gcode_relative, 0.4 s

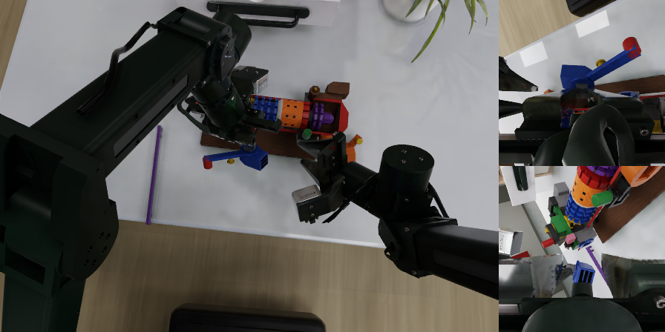R 383 -73 179, 52 69 -50, -48 -24 -84, 43. L 395 30 177, -24 -35 -90, 32 85 -42, 16. Camera 207 12 773, 24 2 -97, 7 -100 0

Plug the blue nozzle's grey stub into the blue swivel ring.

T1 G91 G1 X-10.2 Y13.8 Z-4.0 A-12.6 B-19.8 C18.2 S43.5
T2 G91 G1 X0.0 Y0.0 Z0.0 A0.0 B0.0 C0.0 S0.0
